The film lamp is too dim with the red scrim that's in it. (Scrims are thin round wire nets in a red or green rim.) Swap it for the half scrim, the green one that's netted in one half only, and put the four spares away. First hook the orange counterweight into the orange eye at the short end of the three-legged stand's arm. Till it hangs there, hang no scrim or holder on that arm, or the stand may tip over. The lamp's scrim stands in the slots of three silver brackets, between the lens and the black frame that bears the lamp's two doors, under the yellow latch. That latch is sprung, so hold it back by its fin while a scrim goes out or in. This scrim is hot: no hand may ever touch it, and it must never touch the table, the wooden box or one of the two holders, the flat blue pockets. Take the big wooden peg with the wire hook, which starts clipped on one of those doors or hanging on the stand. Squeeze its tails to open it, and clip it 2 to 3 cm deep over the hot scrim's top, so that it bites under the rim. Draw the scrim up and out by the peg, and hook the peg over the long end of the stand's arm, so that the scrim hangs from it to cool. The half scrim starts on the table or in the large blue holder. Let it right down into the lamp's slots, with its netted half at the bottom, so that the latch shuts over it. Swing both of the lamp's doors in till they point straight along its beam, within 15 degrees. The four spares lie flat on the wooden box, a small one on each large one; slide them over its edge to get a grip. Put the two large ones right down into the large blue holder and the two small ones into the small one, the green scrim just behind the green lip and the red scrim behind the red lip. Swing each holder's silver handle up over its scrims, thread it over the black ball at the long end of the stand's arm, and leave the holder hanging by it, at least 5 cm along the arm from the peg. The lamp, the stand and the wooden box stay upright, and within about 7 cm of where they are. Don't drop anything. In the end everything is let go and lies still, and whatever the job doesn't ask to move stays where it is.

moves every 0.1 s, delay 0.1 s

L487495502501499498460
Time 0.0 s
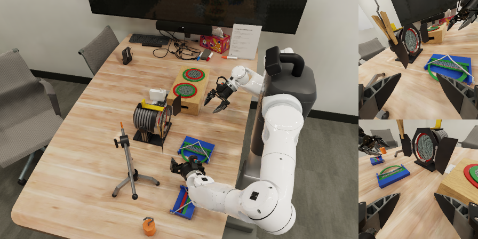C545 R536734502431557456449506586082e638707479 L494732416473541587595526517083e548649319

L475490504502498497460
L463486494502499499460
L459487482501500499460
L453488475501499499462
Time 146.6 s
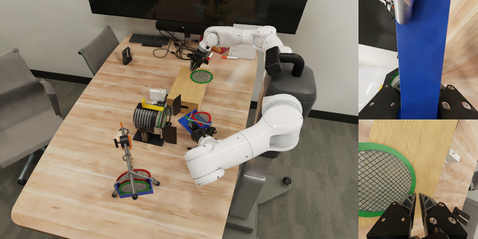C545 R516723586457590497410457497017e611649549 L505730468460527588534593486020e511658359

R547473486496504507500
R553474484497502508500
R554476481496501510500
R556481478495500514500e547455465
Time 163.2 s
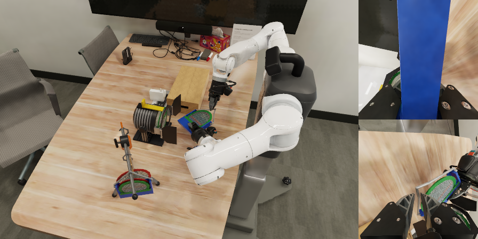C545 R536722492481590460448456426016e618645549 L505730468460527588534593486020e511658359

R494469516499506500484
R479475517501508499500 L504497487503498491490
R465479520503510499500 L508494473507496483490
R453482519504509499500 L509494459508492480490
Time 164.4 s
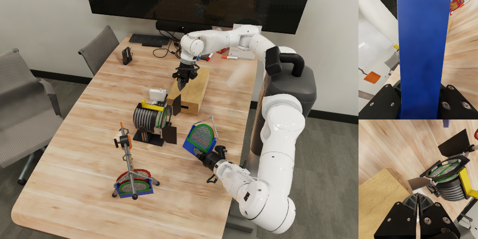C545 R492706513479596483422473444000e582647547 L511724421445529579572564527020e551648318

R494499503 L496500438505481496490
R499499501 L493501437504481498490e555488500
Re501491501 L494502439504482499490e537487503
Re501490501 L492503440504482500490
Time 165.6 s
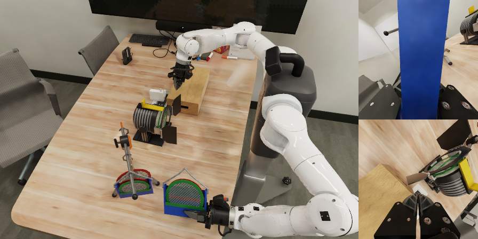C545 R488706514479597486420475446000e578643545 L494725349403509521522546586020e592651315

L464499457514486506490
L459496466515489506490
L456496472516491505490e482522502
Re502492500 L455494482515495504490e484519503
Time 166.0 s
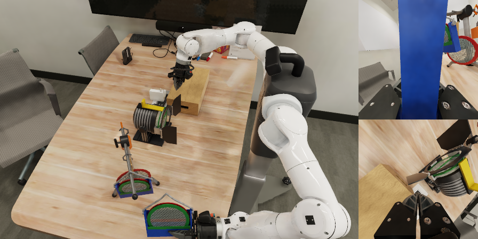C545 R488706514479597486420475446000e578643545 L478724332400498501501527596020e585659315

Re502491500 L457492486515497503490
L459490495513500501490
L462490499511501500490e490512503
L479494502506501500490e501512504
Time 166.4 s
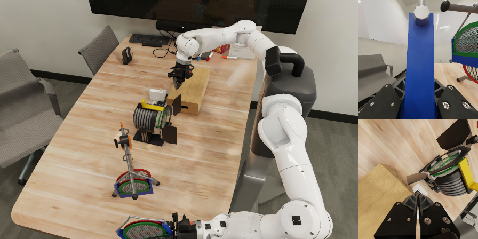C545 R488706514479597486420475446000e578641545 L461721327400498496496506600020e577664315

L494496497
hold
hold
hold
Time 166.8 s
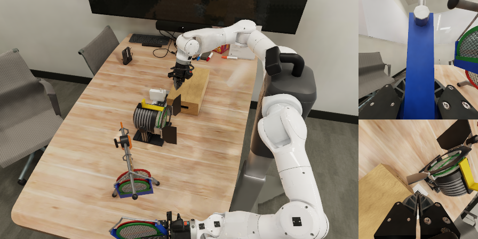C545 R489706514479597486420475446000e578641545 L457720327400497496496502600020e577667316

hold
hold
hold
hold
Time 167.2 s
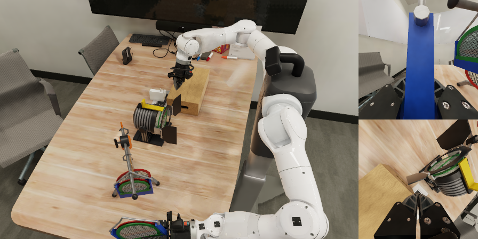C545 R488706514479597486420475446000e577641545 L458720327400497496496502600020e578667316

R497515499 L501496502500500503490
R494529497 L501493503499500506490
R505527494 L501493503499500507490e512522509
R515514492 L502494502500499507490e515526511
R519506488 L502493500500498508490
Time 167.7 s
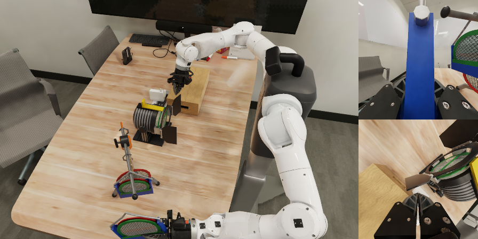C545 R488714512479597486420475446000e577643545 L458718329401489497497503600020e580672318

R520503485 L501492501500499508490
R517501481 L501494502500499507490
R515501478 L501494503500499507490e512524515
R511501476 L501493503500499507490e513527518
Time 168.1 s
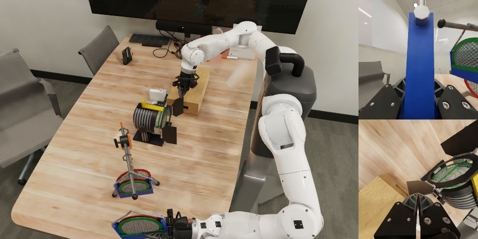C545 R495715506479597486419475447000e580643546 L458715330403478496495503600020e583679322

R508501476 L502492499500498507490
R504501476 L500494499500499505490
R502501478 L500498500e506511510
R501501487e496505498 Le507509508
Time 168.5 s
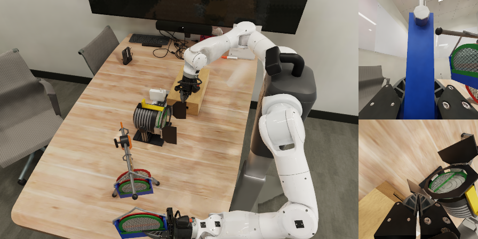C545 R497715497479597486419475446000e578643546 L459712330405470495494502600020e585686327

R502501495e501505500 L500499498
L499498499
hold
hold
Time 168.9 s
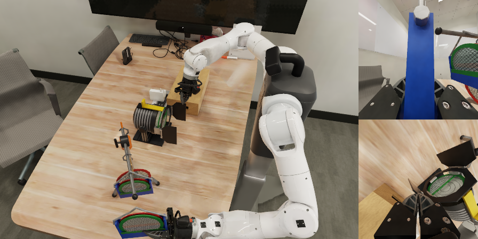C545 R497715494479597486420475446000e577644545 L459712330405470494493502600020e587688328

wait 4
R503489505 L497500509
R505477510 L495501518499499499490
R505466507 L494500525
R508463502 L494500526e502517516
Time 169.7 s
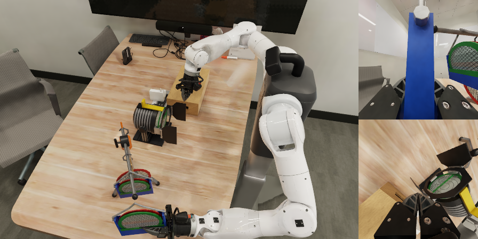C545 R499709497480597486419476446000e580643546 L458713334404471494492504600020e587690330

R513464498 L493500527e501518518
R518468496 L493499525
R511482496 L492500526
R502494499 L493503527
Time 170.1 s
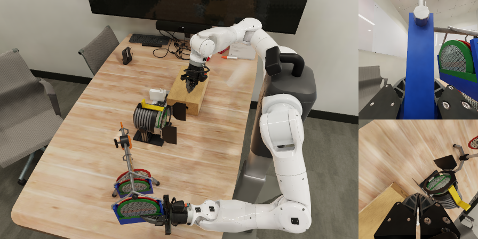C545 R505696496480597486420475446000e584639547 L455713345404471494492504600020e587696336

L496503517
Re503495500 L499501507
Re503495500
hold
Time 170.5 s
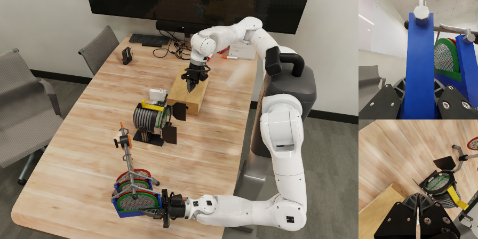C545 R505695496479597486420475446000e584638547 L453714350404471494493503600020e585699338

hold
hold
L500502501
L500503501
L500505500
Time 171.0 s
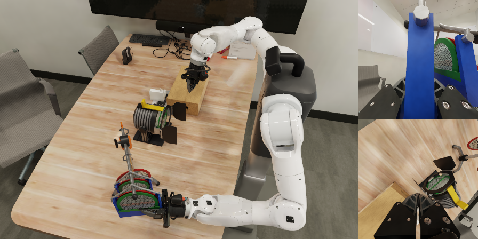C545 R505695496479597486420475446000e584638547 L453714350404471494493503600020e585699338

L500506500
L500506500
L500505500
L500505500
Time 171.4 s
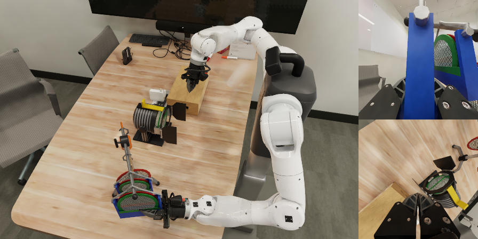C545 R505695496479597486420475446000e584637547 L453716350405471494493503600020e585700339

L500507500
L500500500
L500500500500500500490
hold
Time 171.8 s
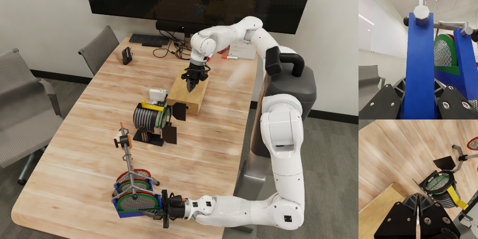C545 R505695496479597486420475446000e584637547 L453716350405470494493503600020e584700340

hold
hold
hold
L500501500500500500514
L500501500500500500514
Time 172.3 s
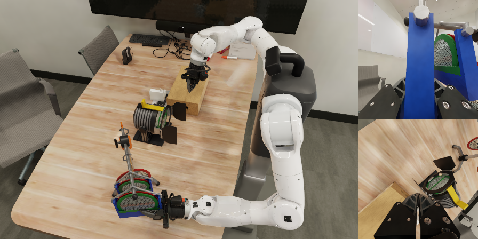C545 R505695496479597486420475446000e584637547 L453716350405470494493503600021e584700340

L500501500500500500511
L501503499
L501503499
L500502500
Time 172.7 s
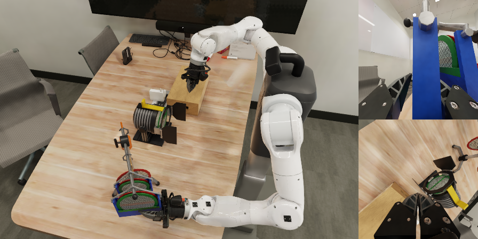C545 R505695496479597486420475446000e584637547 L453715350405469494493503600032e585700340

L500502500
L515502501
L529501502
L534500503
L533498503
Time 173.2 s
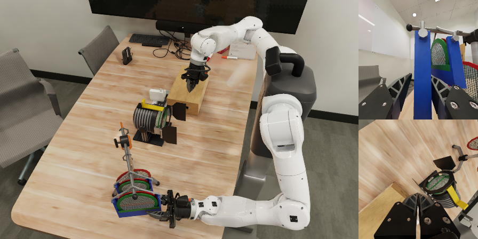C545 R505695496479597486420475446000e584637547 L461716351405470494493503600032e590698339

L534498503
L534498503
L533494501e531490507
L532490500e532488507
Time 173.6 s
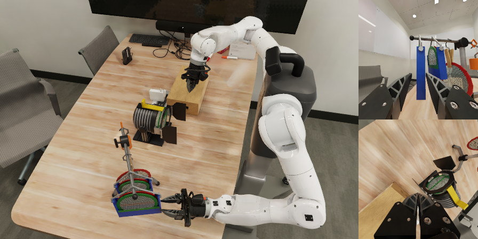C545 R505695496479597486420475446000e584637547 L475716352405470494493503600032e601693338

L528482496
L523475495
L512482497
L503494500
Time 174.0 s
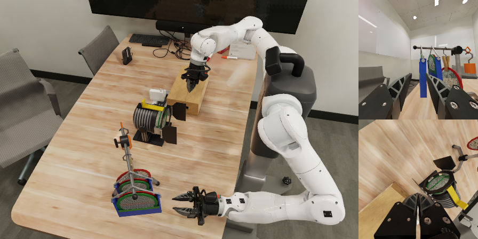C545 R505695496479597486420475446000e584637547 L485709350405470494493503600032e612687339

hold
hold
hold
hold
